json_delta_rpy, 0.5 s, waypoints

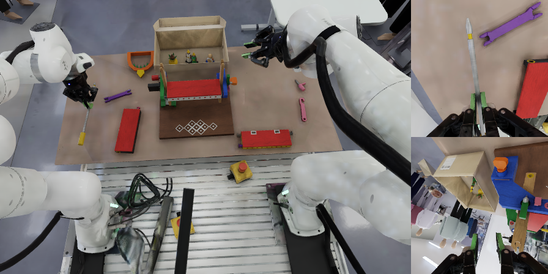R 438 -204 295, 44 68 -59, -90 27 -35, 34. L 389 429 95, -17 1 -99, -6 -100 0, 7. Camera -193 -21 939, 43 -2 -90, -7 -100 -1

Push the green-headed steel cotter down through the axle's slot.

{"right": {"position": {"x": 15.7, "y": -11.4, "z": 36.0}, "rotation": {"roll": -17.5, "pitch": -6.7, "yaw": -8.8}, "grip": 0.43}, "left": {"position": {"x": 0.1, "y": 0.0, "z": 0.1}, "rotation": {"roll": -0.5, "pitch": -0.1, "yaw": -0.3}, "grip": 0.00}}
